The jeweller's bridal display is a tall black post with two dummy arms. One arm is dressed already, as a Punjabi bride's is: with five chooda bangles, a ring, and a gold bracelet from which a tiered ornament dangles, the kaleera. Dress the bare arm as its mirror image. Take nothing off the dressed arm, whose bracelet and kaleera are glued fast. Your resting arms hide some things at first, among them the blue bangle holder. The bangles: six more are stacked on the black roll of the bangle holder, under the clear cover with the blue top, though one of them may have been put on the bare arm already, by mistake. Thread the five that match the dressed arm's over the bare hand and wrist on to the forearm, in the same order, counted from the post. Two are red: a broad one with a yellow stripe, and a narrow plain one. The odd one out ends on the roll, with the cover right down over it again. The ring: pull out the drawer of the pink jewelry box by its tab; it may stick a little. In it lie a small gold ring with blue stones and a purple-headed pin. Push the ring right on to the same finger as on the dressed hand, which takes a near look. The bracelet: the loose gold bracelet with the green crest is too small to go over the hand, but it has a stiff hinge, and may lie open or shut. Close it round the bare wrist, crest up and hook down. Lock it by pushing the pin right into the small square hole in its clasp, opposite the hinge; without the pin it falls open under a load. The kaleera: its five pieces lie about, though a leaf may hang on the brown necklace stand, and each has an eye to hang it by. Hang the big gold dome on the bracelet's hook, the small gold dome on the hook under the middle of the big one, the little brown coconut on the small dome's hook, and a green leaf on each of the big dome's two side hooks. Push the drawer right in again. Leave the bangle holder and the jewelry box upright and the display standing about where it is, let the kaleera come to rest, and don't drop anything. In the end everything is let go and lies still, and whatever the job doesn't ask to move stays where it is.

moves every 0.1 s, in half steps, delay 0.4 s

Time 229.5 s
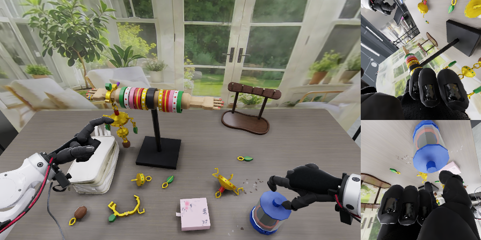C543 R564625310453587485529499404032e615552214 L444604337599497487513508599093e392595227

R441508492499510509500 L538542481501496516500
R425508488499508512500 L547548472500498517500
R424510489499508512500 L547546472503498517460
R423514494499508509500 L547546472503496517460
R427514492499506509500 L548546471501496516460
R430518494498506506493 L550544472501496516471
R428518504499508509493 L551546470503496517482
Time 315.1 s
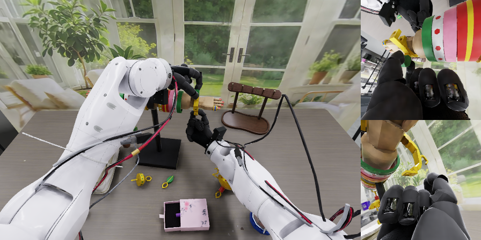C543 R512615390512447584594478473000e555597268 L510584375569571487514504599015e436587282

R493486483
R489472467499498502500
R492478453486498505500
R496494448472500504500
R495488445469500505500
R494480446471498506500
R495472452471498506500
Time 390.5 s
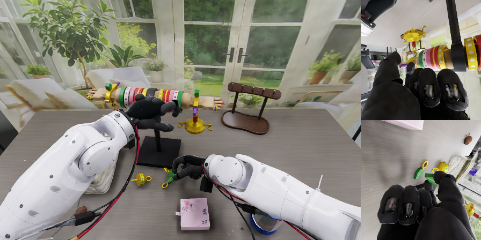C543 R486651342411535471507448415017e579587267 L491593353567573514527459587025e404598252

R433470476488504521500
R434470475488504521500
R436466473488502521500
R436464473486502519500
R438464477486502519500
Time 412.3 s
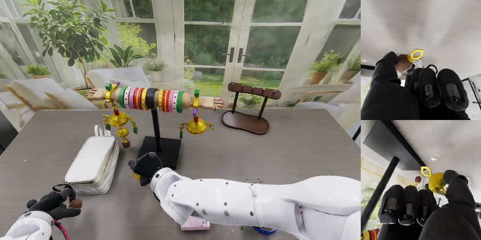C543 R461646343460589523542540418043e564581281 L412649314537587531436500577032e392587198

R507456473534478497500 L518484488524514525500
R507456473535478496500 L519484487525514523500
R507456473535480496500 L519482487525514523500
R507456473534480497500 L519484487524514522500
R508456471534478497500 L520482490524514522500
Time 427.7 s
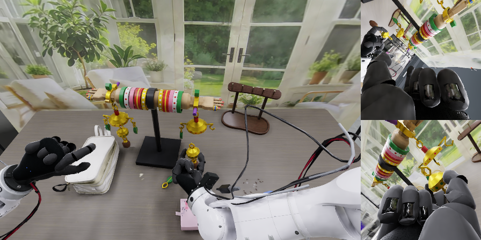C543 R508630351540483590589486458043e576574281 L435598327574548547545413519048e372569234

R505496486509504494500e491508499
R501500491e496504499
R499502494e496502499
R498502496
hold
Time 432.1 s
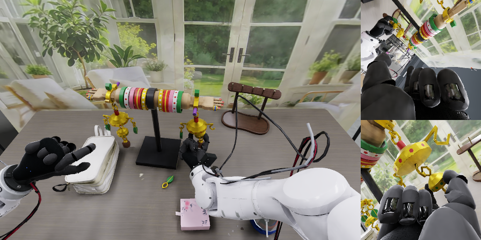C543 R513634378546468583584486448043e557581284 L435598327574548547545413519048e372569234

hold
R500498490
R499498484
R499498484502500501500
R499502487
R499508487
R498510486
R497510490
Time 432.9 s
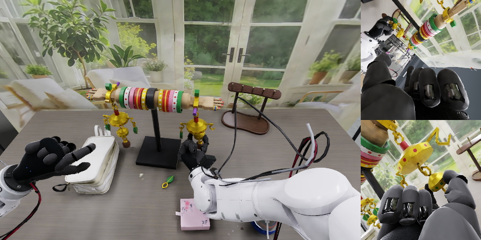C543 R512634376546468582584486447042e558581283 L435598327574548547545413519048e372569234

R499512494
R500508497
R497504498
hold
hold
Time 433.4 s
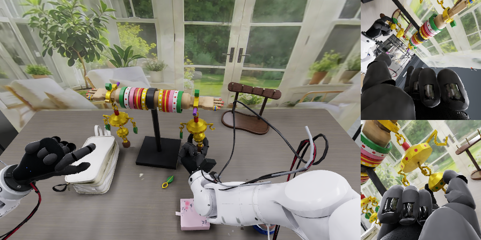C543 R512636374547468582584486447042e558581283 L435598327574548547545413519048e372569234

hold
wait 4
R498500499495490511500
R497502498492482521500
R501502498490480525500
R501502498490480525500
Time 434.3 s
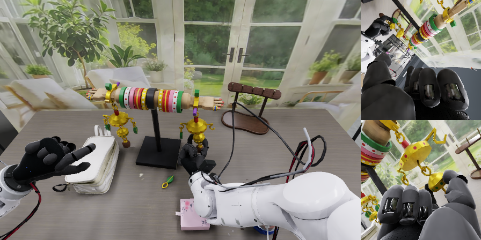C543 R512636373546467582584486448042e559582282 L435598327574548547545413519048e372569234

R503502500492488514524
R506500502498496503524
R503500502500500500513
R502498501
hold
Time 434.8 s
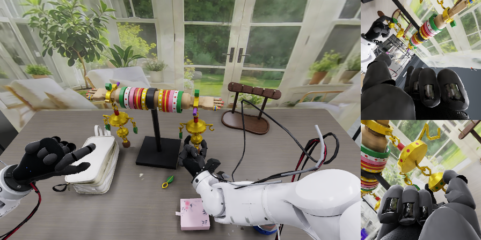C543 R510637372538481591592499462045e563580283 L435598327574548547545413519048e372569234

hold
hold
R497506480
R494510464
R493516458
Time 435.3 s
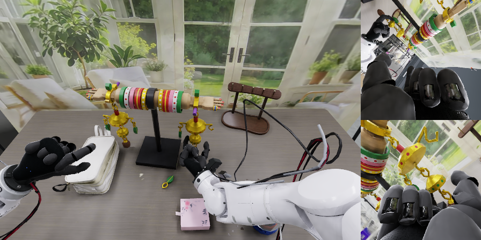C543 R511637372537482591593500462060e564580282 L435598327574548547545413519048e372569234

R497514473
R498506479
R498500479
R496498478
R498498482
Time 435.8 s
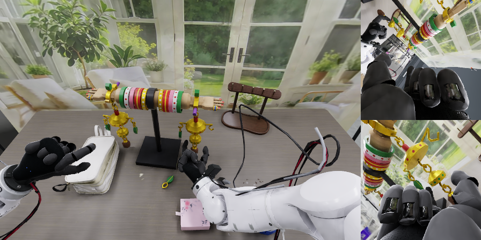C543 R510638367537482591593500462060e565580282 L435598327574548547545413519048e372569234

R499498484
R499498484
R498498486
R498498489
R502498494
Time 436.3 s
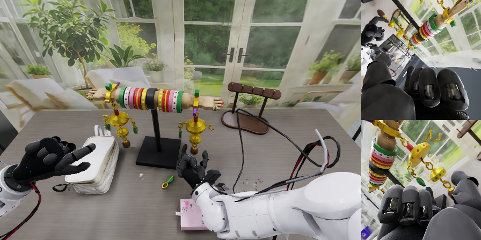C543 R509638362537482591593500462060e566580281 L435598327574548547545413519048e372569234

hold
hold
hold
hold
R491508491486504509500
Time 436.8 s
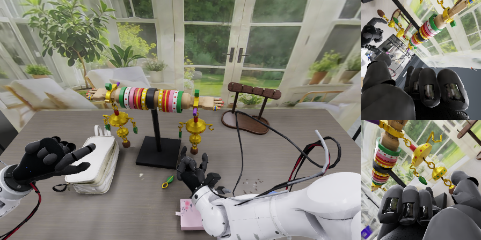C543 R508638360537482591593500462060e568580281 L435598327574548547545413519048e372569234

R482514484473506517500
R474514478468506521500
R477512481468506521500
R477510481466506523500
R477510481466506523500
R475508480468506521495
R475508480468508521495
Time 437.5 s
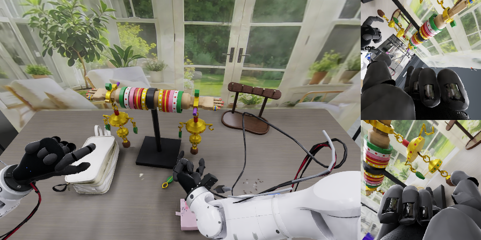C543 R505642356542507591591502458060e570579281 L435598327574548547545413519048e372569234

R472506480468508521489
R472506480468506521489
R475506480468506521489
R477508481468508521489
R474508481468508521491
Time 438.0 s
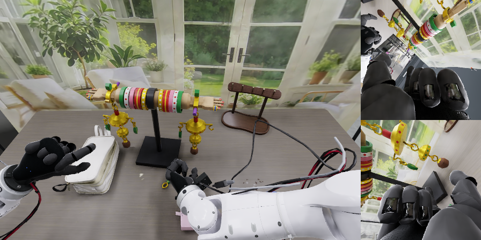C543 R499645350543541580587505451052e573577281 L435598327574548547545413519048e372569234

R475510480468506521500
R477512481468506521500
R478514482466508523500
R480516483469508519500
R485516487474506516500
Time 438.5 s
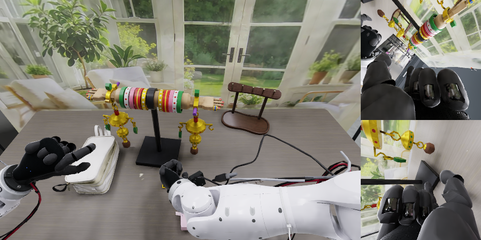C543 R494648345538567563583504445034e574577280 L435598327574548547545413519048e372569234

R489514492481506513500
R494512495485504511500
R495514496486504509500
R497514498487504508500
R495514496487504508500
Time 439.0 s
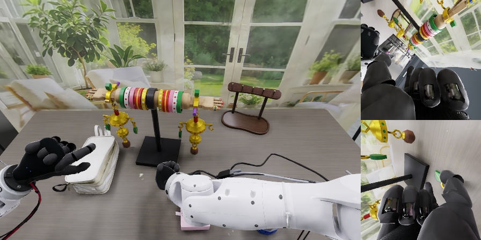C543 R489652341528588539579502439034e575578279 L435598327574548547545413519048e372569234

R494514495486502509500
R495510496491502506500
R500504500
hold
hold
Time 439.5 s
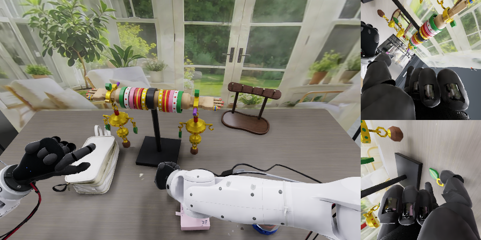C543 R487655339522594528578501437034e574579279 L435598327574548547545413519048e372569234

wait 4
R495512521
R491520536
R492522539500498500500
R492518531
R496512522
R497512510
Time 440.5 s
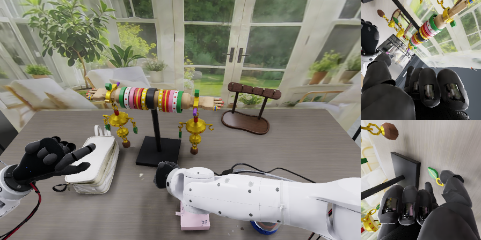C543 R486658343521594526577500437034e572580279 L435598327574548547545413519048e372569234

R498516503
R500518500
R501518498
R501516498
R500516497
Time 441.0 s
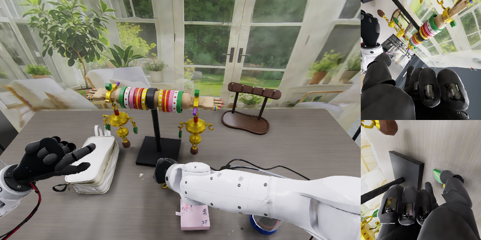C543 R485661347521594526578501437034e568581280 L435598327574548547545413519048e372569234

R500514500
R500510500500498497495
R500504500501498498495
R498500499500500500489
R501500498500500500489
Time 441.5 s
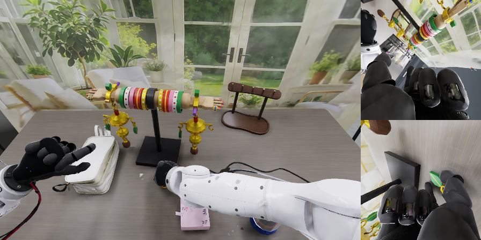C543 R485665347521594526578501437034e566582280 L435598327574548547545413519048e372569234

R501500498500500500489
R500500500500500500492
R502500501500500500493
R503500500500500500495
R503500500500500500495
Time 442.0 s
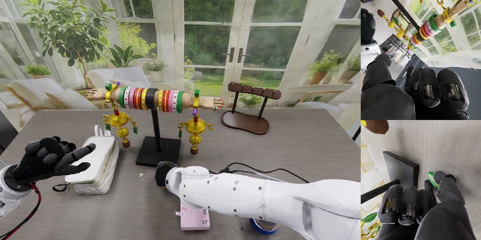C543 R485666347521594526578500438016e566582280 L435598327574548547545413519049e372569234

R500500500500500500505
hold
hold
hold
R500482500 L529500508504500505500
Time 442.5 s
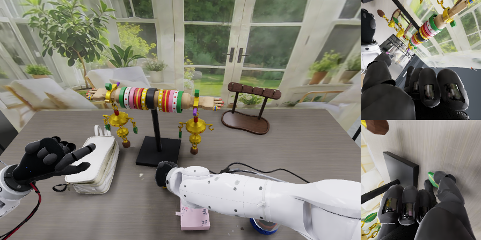C543 R485666347521594526578500438016e566582280 L435598327574548547545413519049e372569234

R500464500 L556498518507502510500
R499456504 L568494519509504509500
R499454504 L566492521510502510500
R500452503 L571494522510502510500
R500454503 L568492519509502509500
R515464496494506508500 L568494519509502509500
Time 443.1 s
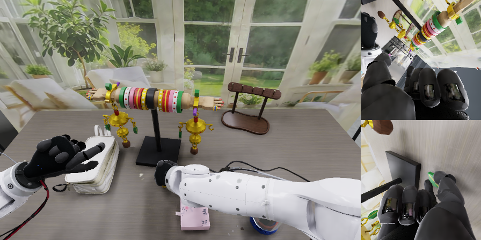C543 R485661347521594526578500438016e568581280 L443598330572551548550415516049e373572236

R532474486488512513500 L571494522510504510500
R541480485487514515500 L569494520510504510500
R541482485485514517500 L568492519510502510500
R542482486484516518500 L570494519510502510500
R543484489488516516500 L568494519509504509500
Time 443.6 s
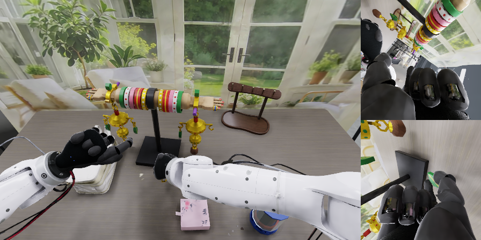C543 R487652346517596521576501435016e574578279 L460598335567554551559419509049e378578242

R543484489488514516500 L569494520507504510500
R545486488487514518500 L570496523509502511500
R546486494487514518500 L568494519509502509500
R548488495487516518500 L568496519509502509500
R548486498487516518500 L569496520509502511500
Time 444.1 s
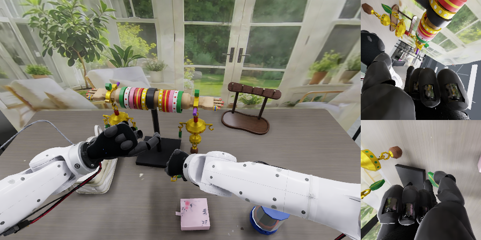C543 R496648342506599509568503426016e584576274 L475598340563556554566425502049e384583249

R548488498488516516500 L568496519507504510500
R548488502490516517500 L566496521507504510500
R548488502489516519500 L570498523509502511500
R548490505490514517500 L568496519509502509500
R547490510491514516500 L568496519507502510500
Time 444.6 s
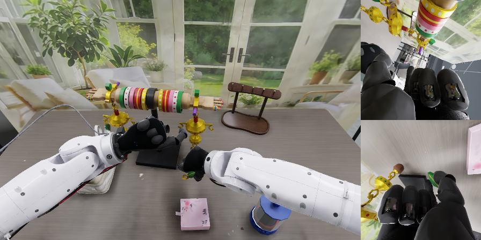C543 R508645341489599497556504417016e594574266 L493597345558558557573432495049e393587259

R548490512492516519500 L568498522509502511500
R547490514492516519500 L568494519509504511500
R552488520489520522500 L539498511504502505500
R557484527488524526500 L512498504
R559484535488526526500
